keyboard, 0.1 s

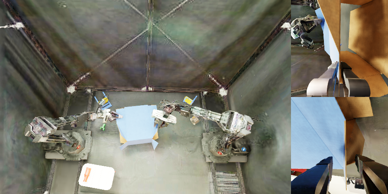R 87 1068 325, -35 90 -26, 92 30 -24, 26. L -142 1085 390, 95 30 13, -29 96 -4, 2. Camera 1239, 1 90 44, 100 -1 0

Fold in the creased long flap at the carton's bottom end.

R> f1 w1 x2 L> x2
